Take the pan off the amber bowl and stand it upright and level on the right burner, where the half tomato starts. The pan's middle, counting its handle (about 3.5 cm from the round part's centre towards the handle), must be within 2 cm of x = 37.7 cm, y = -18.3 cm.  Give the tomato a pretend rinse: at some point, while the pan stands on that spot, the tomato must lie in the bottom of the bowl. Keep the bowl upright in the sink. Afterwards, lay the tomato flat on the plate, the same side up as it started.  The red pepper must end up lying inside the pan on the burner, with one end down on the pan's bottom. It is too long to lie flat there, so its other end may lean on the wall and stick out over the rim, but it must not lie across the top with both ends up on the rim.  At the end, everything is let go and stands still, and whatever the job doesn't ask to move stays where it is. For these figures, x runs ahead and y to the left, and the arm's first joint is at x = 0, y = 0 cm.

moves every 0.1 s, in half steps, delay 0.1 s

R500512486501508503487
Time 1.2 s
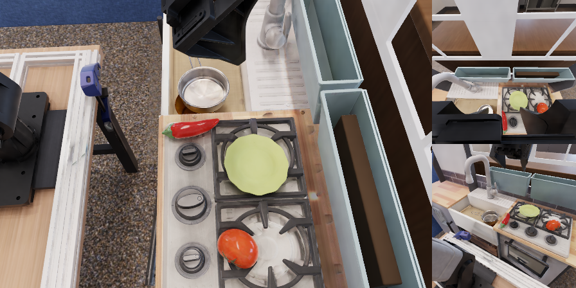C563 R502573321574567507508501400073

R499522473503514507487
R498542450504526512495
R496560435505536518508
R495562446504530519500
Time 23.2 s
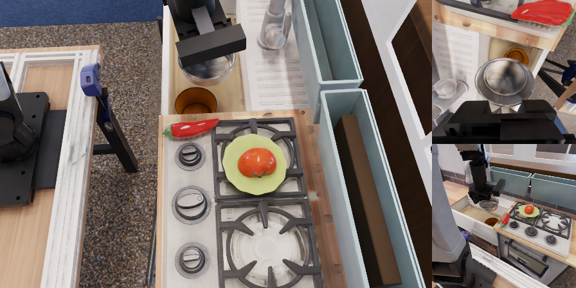C563 R487618368507599511405509472016

R493474496
R501472498
R504472501
R504472501502500494490
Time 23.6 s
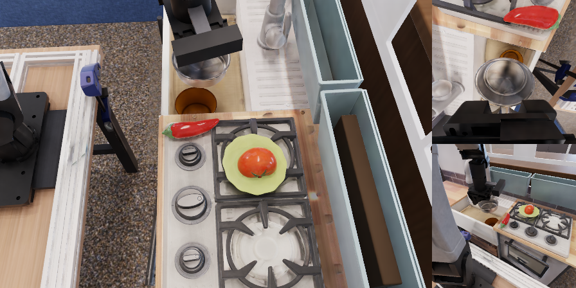C563 R485618366503600509404505472016

R506474502502500494490
R506482502
R503494499
hold
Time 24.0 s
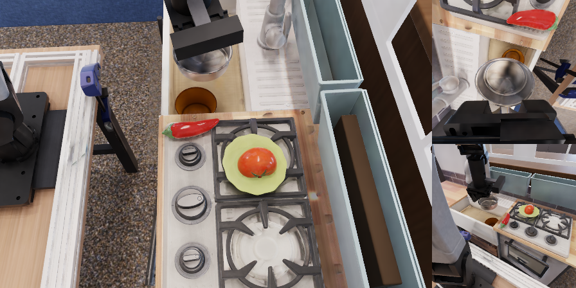C563 R486614367506599510404508472016

R498504499
R498504499
R501504498
R500504500
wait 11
R506490480
R514478461
R520466439
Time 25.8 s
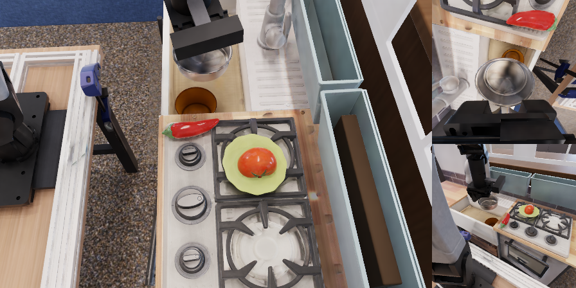C563 R486614366505599510404508472016

R525452428
R523444426
R509452451502496497490
R508458450504498498490
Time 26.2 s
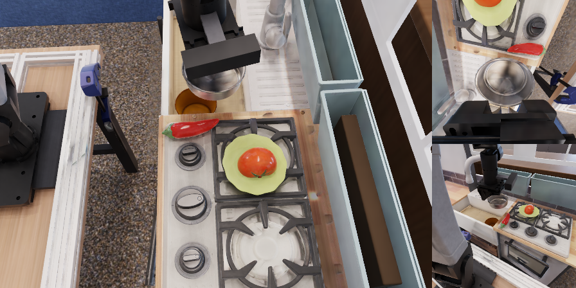C563 R491610354505600508403507475016

R507464440503502499490
R515464428503504499490
R516468441
R515474442504504498490
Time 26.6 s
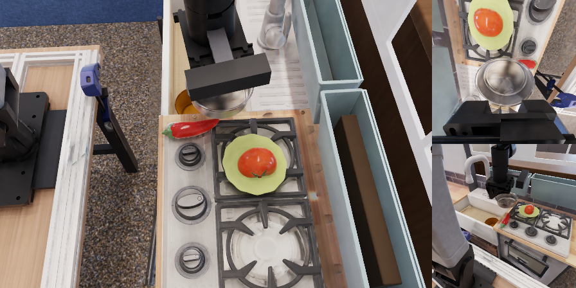C563 R494606343505600508402507479016

R516482441504506498490
R519486429504510501490
R519488440503510499490
R519492443503510499490
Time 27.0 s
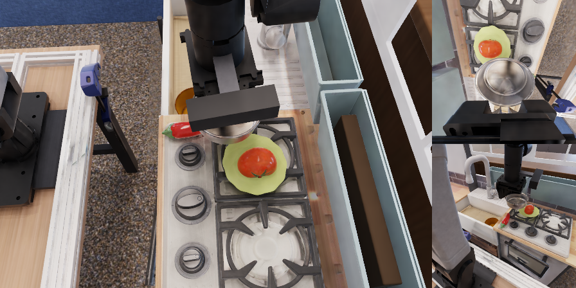C563 R498604332507599508401508486016

R519496440504510501490
R524498429503512502490
R520498441503510502490
R520498441504510501490
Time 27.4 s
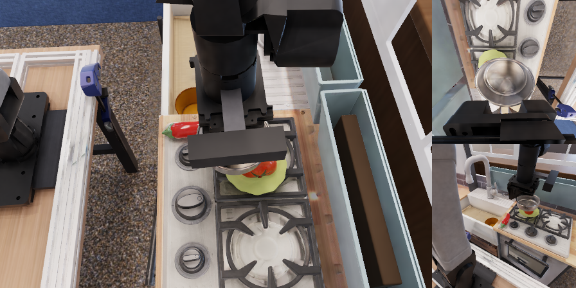C563 R502604321508599507400508495016

R519498440504510501490
R525498430504512501490
R520496441503510499490
R520496441503510499490
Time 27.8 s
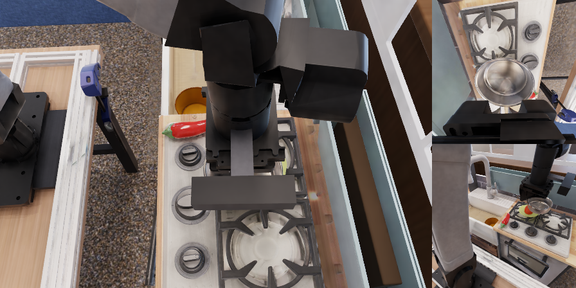C563 R506604310509599507400508503016

R520498441503510502490
R527498429503514502490
R520500441504512501490
R515508442504510501490
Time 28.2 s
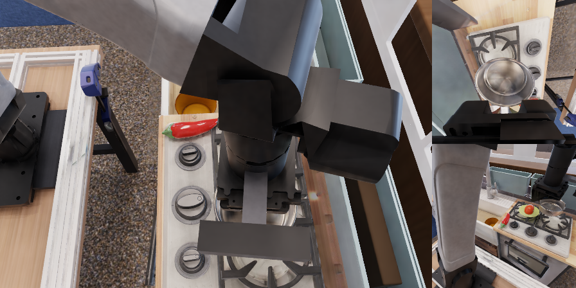C563 R510604299510599506401509511016

R516516444503510502490
R525522437504510501490
R522518450504508501490
R514526466
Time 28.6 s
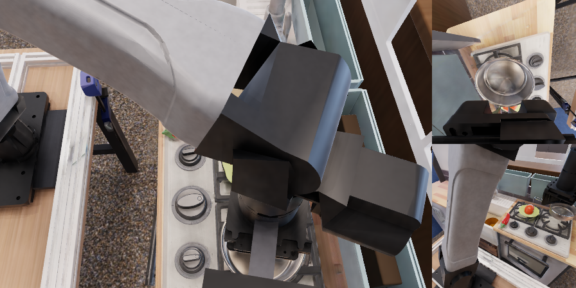C563 R513607288509599506402508518016

R513530485
R514534490
R516536491
R511530495
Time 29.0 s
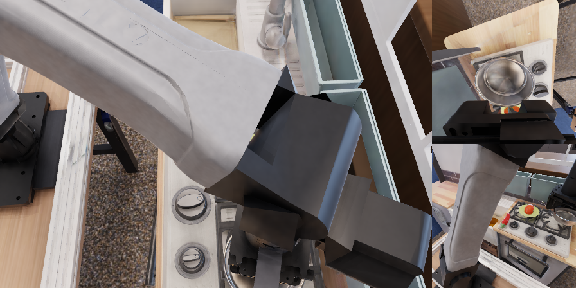C563 R514611285508599506402507519016

R507528497
R501528498
R501530498
R500532500
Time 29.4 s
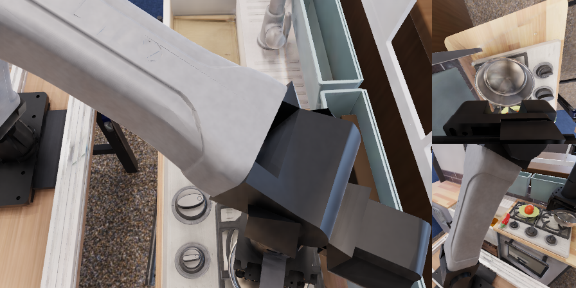C563 R515614284509599505402508519016

R500526500
R500526500
R500526500
R499524502
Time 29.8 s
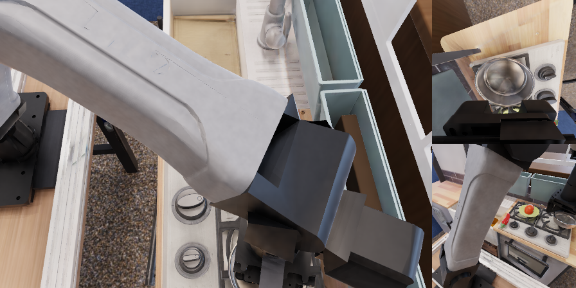C563 R516616284509599505402508519016

R498520503
R499516502
R499514502
R498512503
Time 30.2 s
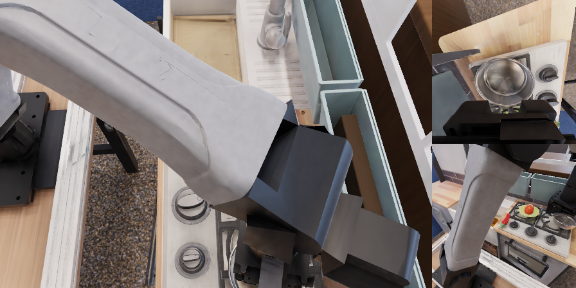C563 R516617284509599505402508519016

R498512503
R498508503
hold
hold
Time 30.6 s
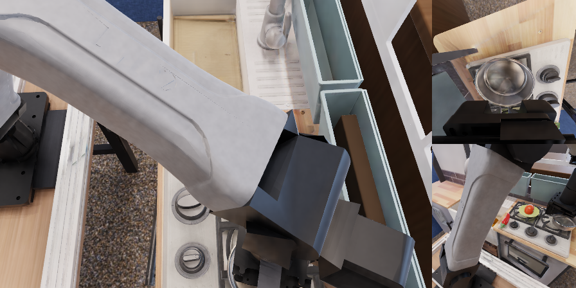C563 R515619284509599507402508519016

hold
R500500500500500500522
R500500500500500500522
R500500500500500500521
hold
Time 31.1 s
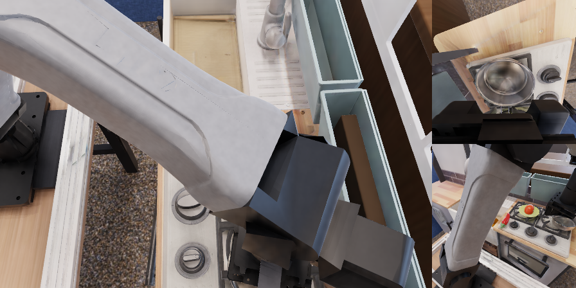C563 R516619284510599507402508519036

hold
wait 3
R496476502
R493454503
R490436508494488498518
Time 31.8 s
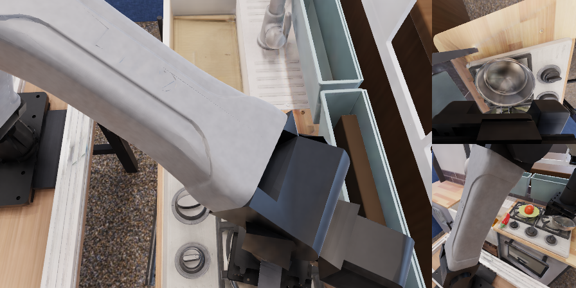C563 R515619284509599508402507519037

R492420509490476493518
R491430513485464487509
R490440518481454485500
R491454520478448485500
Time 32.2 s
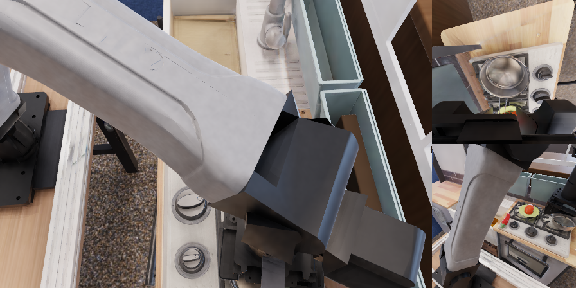C563 R514613285509599507401509509054

R490468525478444485500
R491478520478444485500
R493478517477444484500
R498474513476446482500
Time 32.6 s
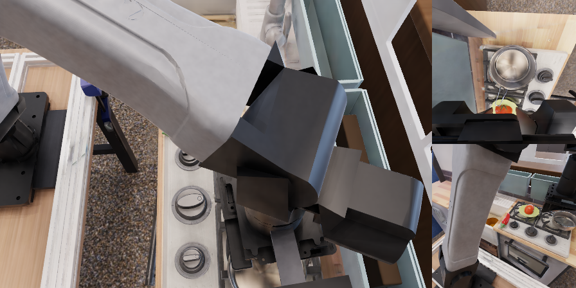C563 R511611289512599504402513482054

R501472513475444480500
R501472513476444479500
R501472513476444479500
R500472514476444479500
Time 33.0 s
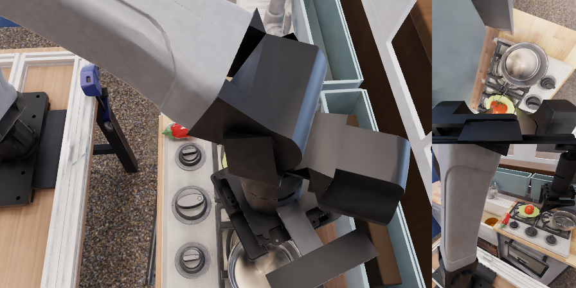C563 R510611292517598501412516456054

R503472514476444479500
R503472514476444479500
R505474513476446479500
R503474514476446479500
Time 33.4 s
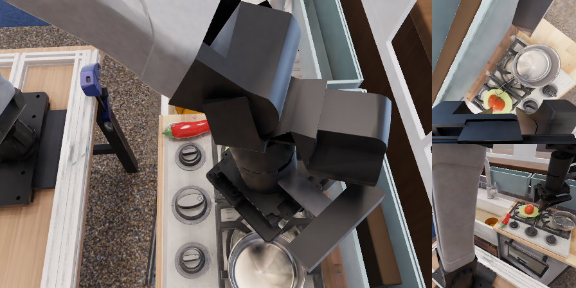C563 R508610295524597499428517433054

R503474514476446479500
R503474514476444479500
R505474513476444479500
R507474514476444479500
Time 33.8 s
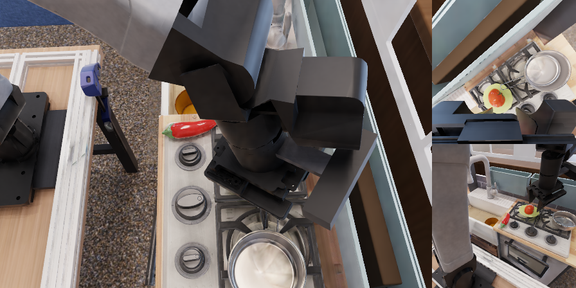C563 R506610298530595499449515415054

R506474516477444480500
R506474516479446478500
R504474515480448479500
R507474512483460482500
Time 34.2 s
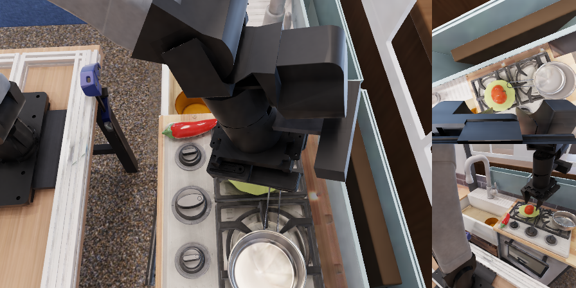C563 R505610301535594499474509404054

R507472514485462483500
R508474517485460483500
R505476518487464484500
R506476516490468483500
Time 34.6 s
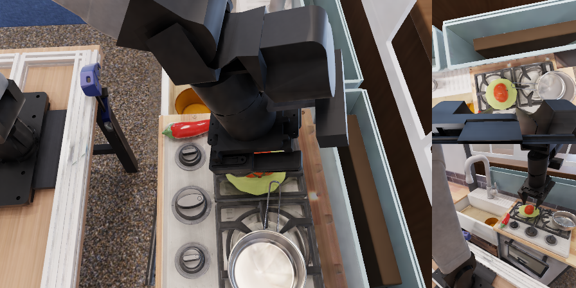C563 R504610302539592500493504400054

R508476510493478486500
R509476508496486488500
R510476507498492489500
R509476508500494490500
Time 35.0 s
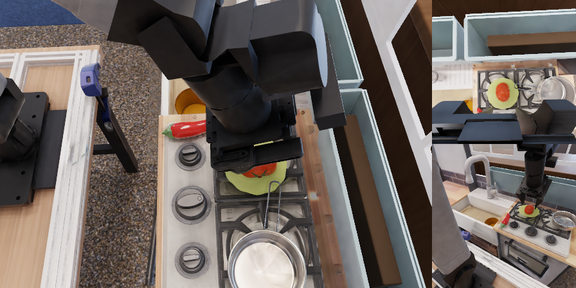C563 R504610303541591502502501400054

R509478508498496492500
R507478507498496492500
R507478507498496492500
R505484503499498494500
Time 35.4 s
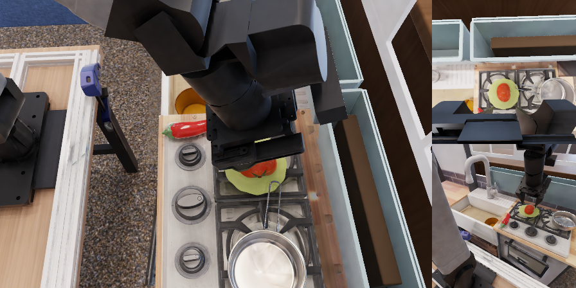C563 R505608303543590502504501400054

R504492501
hold
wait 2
R513518502500494500500
R527534504500486500500
